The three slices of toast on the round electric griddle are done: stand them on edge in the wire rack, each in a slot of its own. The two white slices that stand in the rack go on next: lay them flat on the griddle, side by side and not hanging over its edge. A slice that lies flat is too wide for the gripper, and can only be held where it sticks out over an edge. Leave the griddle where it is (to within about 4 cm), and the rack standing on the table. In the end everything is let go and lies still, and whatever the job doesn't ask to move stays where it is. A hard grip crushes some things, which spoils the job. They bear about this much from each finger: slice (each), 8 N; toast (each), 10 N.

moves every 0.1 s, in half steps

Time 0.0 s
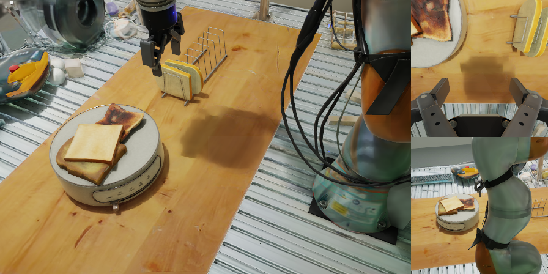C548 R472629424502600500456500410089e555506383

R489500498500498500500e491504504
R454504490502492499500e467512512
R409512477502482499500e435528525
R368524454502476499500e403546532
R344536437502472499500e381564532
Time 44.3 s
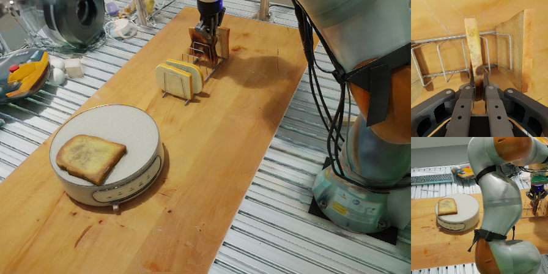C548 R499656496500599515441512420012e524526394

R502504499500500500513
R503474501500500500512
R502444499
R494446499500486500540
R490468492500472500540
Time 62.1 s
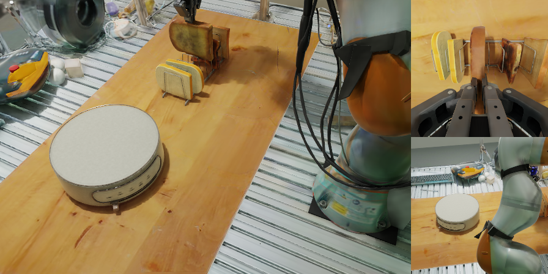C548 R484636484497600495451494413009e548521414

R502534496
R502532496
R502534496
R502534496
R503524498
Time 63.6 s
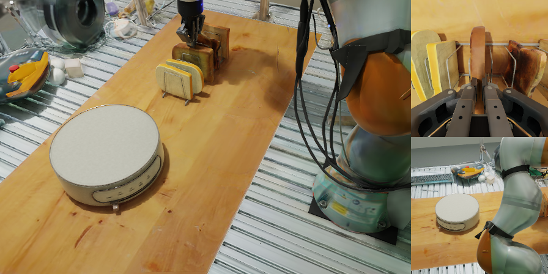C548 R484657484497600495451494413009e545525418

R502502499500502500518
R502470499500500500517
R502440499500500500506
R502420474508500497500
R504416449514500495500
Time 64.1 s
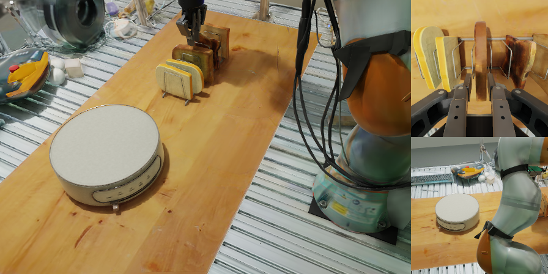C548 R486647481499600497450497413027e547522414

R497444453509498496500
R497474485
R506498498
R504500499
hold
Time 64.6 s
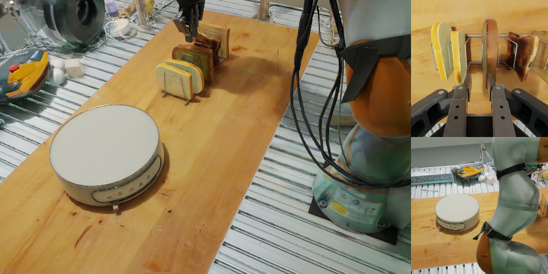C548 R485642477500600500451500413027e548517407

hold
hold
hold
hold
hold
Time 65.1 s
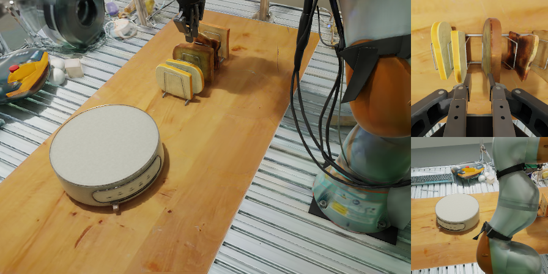C548 R485642477500600500451500413027e549517408

R503506491e507496500
R507524471e521492503
R506540445498500501500e535488505
R506544426e542488505
R504538427e540488502
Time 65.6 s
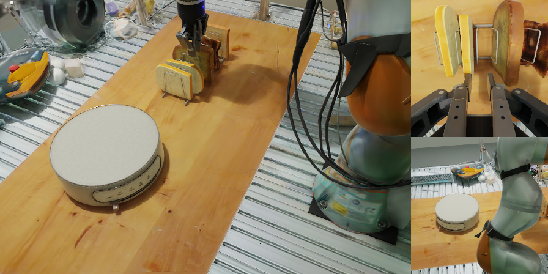C548 R487650467501600500450500414027e554515408

R500524447e529490500
R499508474e513494498
R498500494
hold
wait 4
R500512500
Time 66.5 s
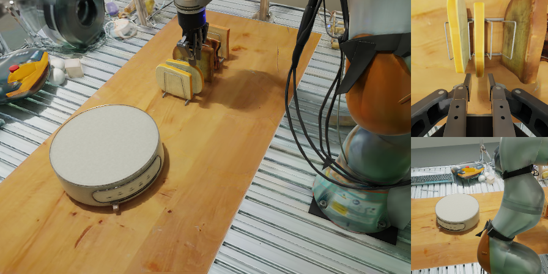C548 R487652462500600500450500413027e557515409

R500524500
R503532498
R503536498
R503536498
R502536496
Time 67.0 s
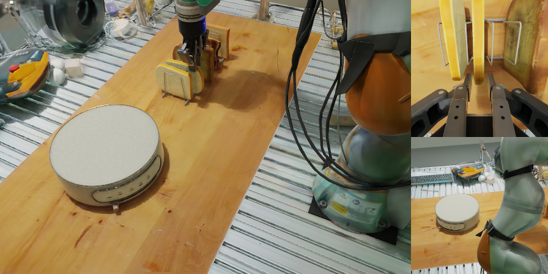C548 R487658462500600500450500413027e555516411

R502536496
R502526496
R502516496500500500492
R501510497500500500492
R503506498499500498482
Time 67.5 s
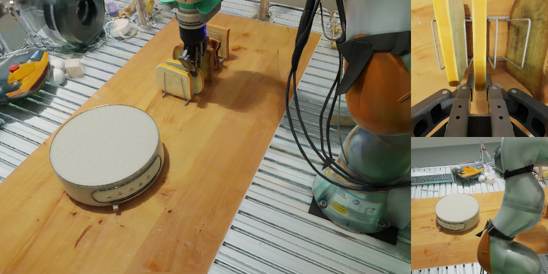C548 R487662462499600500450500413019e554517412

R502502499499500498489
R502500499500500500490
R502498499
R502450499
R500402500
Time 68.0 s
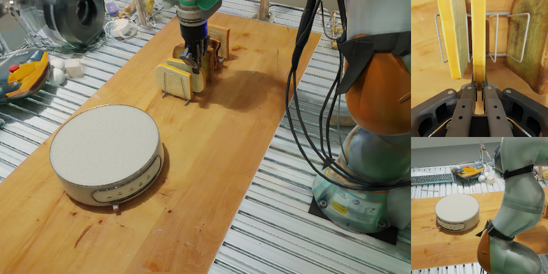C548 R488657461501600499450499413009e556516410

R493372507
R493372507
R480394485490500509500
R463416460475502517500
R464428454470506520500
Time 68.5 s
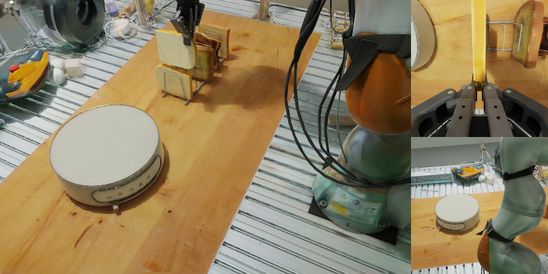C548 R484632456494599490450488414009e562511405

R464432454470506520500
R482460476483502511500
R493488497
hold
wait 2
R482510481495498503500e494504506
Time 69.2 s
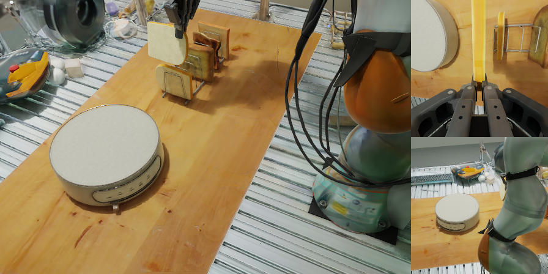C548 R479624450485596477450473418009e564511406

R430530429486496512500e482510512
R373552362476494521500e465516516
R341566296466494525500e450524519
R342566262461498524500e441528520
R364560252457502519500e437530518
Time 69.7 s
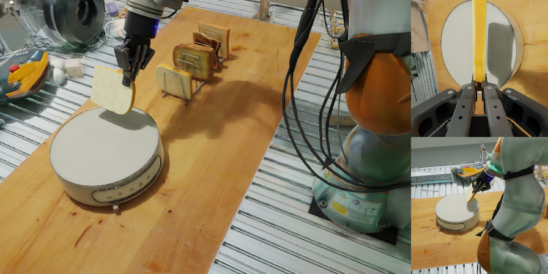C548 R444635409465582455459443428009e556515410

R397550273462504511500e439530513
R433542318469504504500e448526509
R465528384481504501500e466518504
R491516451493502500500e485508503
R501506487
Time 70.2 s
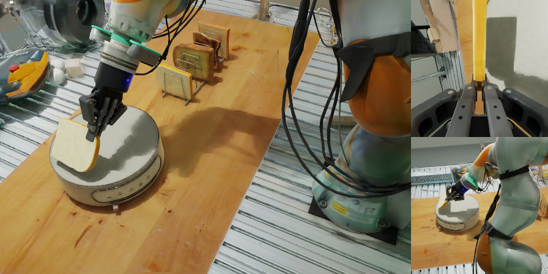C548 R431641378460571442460429442009e547520411

hold
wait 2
R497512502
R495524503501502502500
R494532502502504503500
R499520498
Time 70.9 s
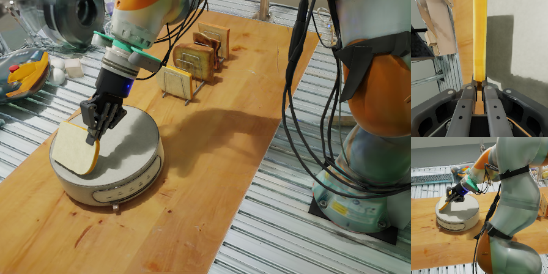C548 R430645378458571444460429441009e546521413

R506516501500502500518
R506518508500500500518
R511524512499500498534
R513524515499500498522
R511518517500500500516
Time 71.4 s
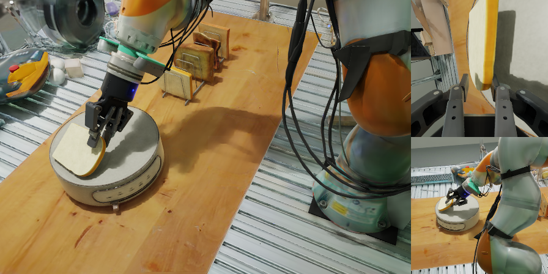C548 R432650380457571443460429442039e546523415

R511520517500500500507
R511524517
R511528517
R512526514
R515514519
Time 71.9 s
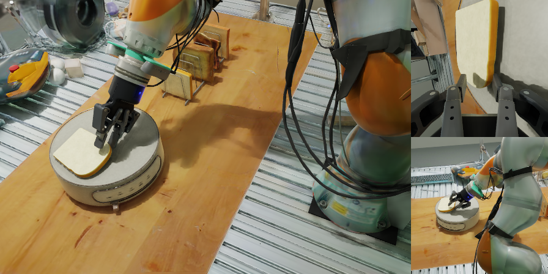C548 R434654384457570443461429442042e546525418

R517504525
R516500523
R516480523
R518458527
R514452539516500492494
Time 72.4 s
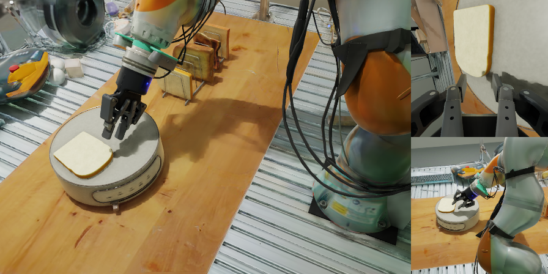C548 R439651389459572444459431441042e549523417

R509458545529498483494
R502450535534494482494
R501450533534492482500
R497468521520496491500
R491482504507498500500
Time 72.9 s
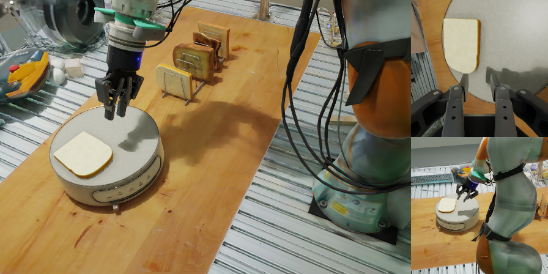C548 R440643397471587460453451427036e548515403

hold
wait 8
R503502501e499502503
R508508502501496497500e498506511
R515516504503492493500e496512522
R521526510503488491500e492520534
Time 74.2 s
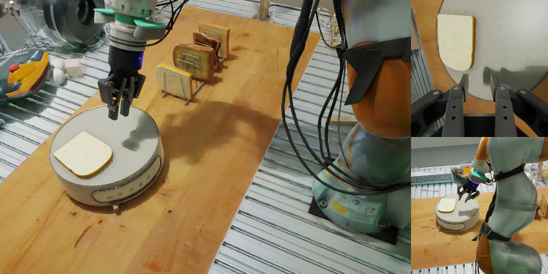C548 R443644398476589462454455423036e548516405

R526532514504486488500e490528546
R530534523505486487500e490534553
R530532533505486487500e493538561
R527530547508486487500e496544565
R523528562509488489500e499550570
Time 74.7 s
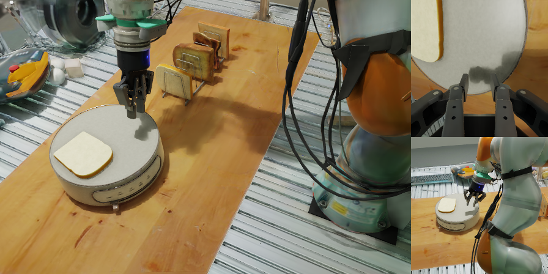C548 R451651407491594467460466415036e546523416

R519522571512490489500e503554573
R517518585513494491500e509558574
R509512593513496494500e513560573
R507510604514500495500e518562573
R506504609515506497500e523562566
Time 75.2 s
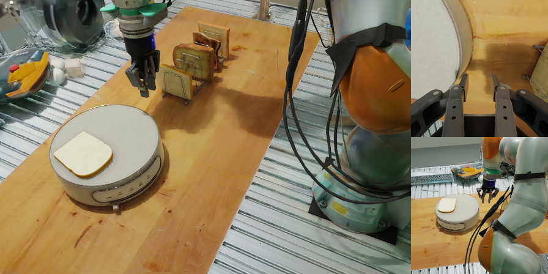C548 R456654434501599484462486409036e549537434

R507500611514508500500e527558561
R509496610513510501500e530554555
R511496601511512502500e528552549
R513496590511512502500e525546541
R514496575508512502500e522538533
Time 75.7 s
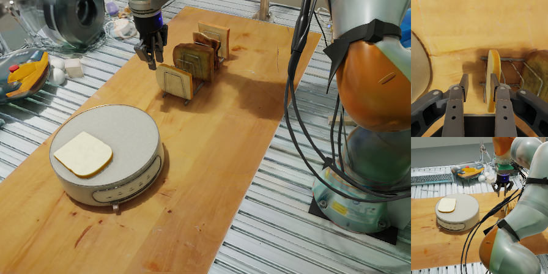C548 R459652460501600498455498411036e555548445

R511498553504510502500e517530525
R507500532501506502500e510520515
R502502511e503510508
hold
R502504499
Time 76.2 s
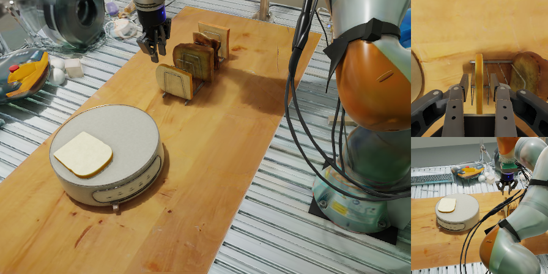C548 R460651467500600500450500413036e557551448

R502504499
R502504499
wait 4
R498512501
R498524501
R499532498
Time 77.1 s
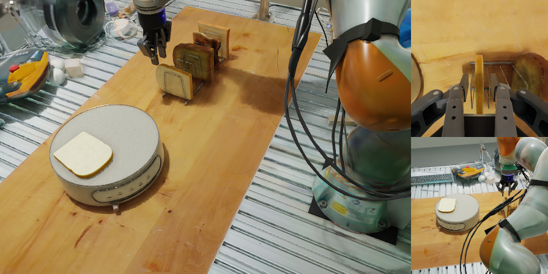C548 R460654467500600500450500413036e557553448

R499534498
R500532500
R499532498499502498500
R499532498
R496522498500500500482
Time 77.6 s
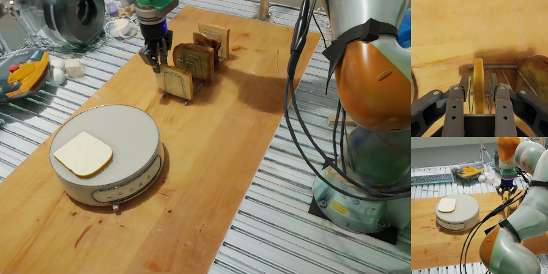C548 R460661468500600500449500414036e557556450

R499512498500500500482
R499504498500500500473
R500502500500500500486
R500498500500500500490
R499496498
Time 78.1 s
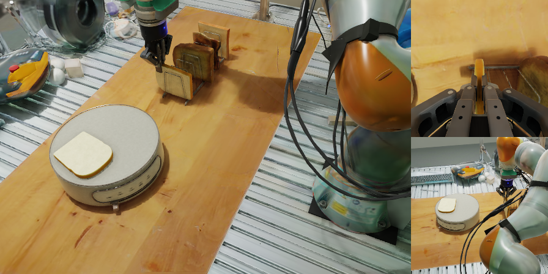C548 R460662467500600500449500414009e557555450

R500448500
R500400500
R492368506
R491366504
R482404488491500511500
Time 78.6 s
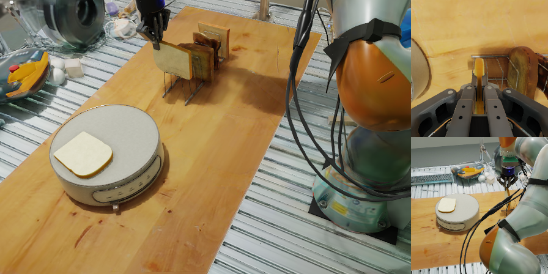C548 R460640466500600497449497414009e558549446

R475436474476502518500
R485456474469504521500
R486462476469506521500
R492478488482504512500
R497494499493500504500
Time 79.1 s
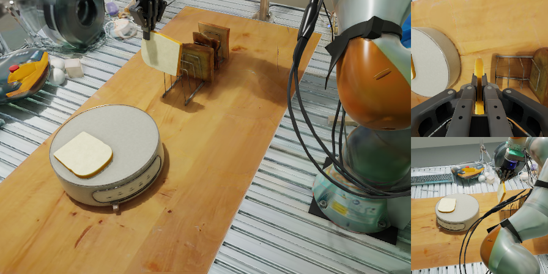C548 R456630461485596478449473418009e564552449

hold
hold
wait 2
R490504485497498502500e497500499
R466516446488496508500e496502501
R437532400478494517500e494506502
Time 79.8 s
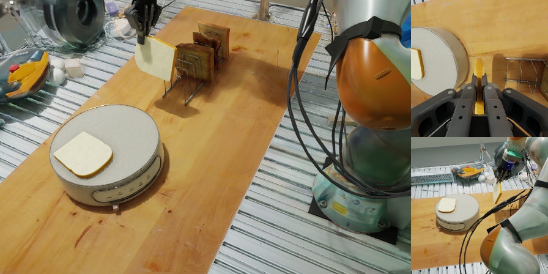C548 R450631453480593471453465419009e563552450

R420542361469494521500e495510503
R422542345464500522500e493512504
R428536346463504520500e493512504
R445528366464506515500e495510503
R460522402471508510500e495510503
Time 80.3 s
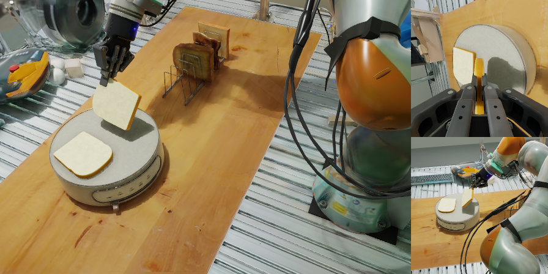C548 R431637417462574445460433437009e562554451

R479516440482506505500e497506502
R495510475493502500500e498502501
R499506496
hold
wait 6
R498512501
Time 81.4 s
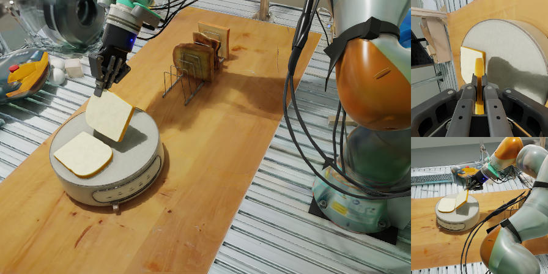C548 R429639412460571441460429442009e561556451

R498524501
R498530501499498498500
R498530501
R497524502
R501522504500498500518
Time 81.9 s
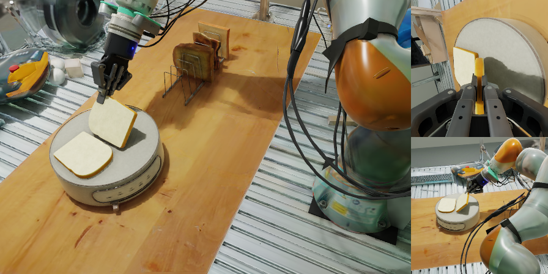C548 R429646413462571441460429442009e560559452

R503520508500500500518
R508522512500500500534
R511522517500500500522
R510518518500500500516
R508518516500500500506
